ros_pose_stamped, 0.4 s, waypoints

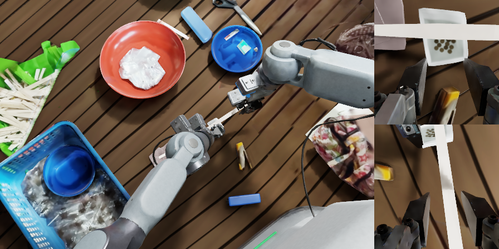R 380 -242 124, 5 25 -97, 98 -21 0, 32. L 366 -157 64, 7 -52 -85, -8 -86 51, 35. Camera 216 79 1224, 19 -14 -97, -60 -80 0
right_pose: {position: {x: 0.3798, y: -0.2424, z: 0.1236}, orientation: {x: -0.771, y: -0.624, z: -0.099, w: 0.082}}
right_gripper: {position: 0.0320}
left_pose: {position: {x: 0.3657, y: -0.1571, z: 0.0639}, orientation: {x: 0.962, y: -0.028, z: 0.042, w: 0.267}}
left_gripper: {position: 0.0350}

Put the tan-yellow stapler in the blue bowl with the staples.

right_pose: {position: {x: 0.3454, y: -0.2338, z: 0.1309}, orientation: {x: -0.834, y: -0.516, z: -0.173, w: 0.091}}
right_gripper: {position: 0.0325}
left_pose: {position: {x: 0.3660, y: -0.1568, z: 0.0638}, orientation: {x: 0.962, y: -0.027, z: 0.043, w: 0.267}}
left_gripper: {position: 0.0284}
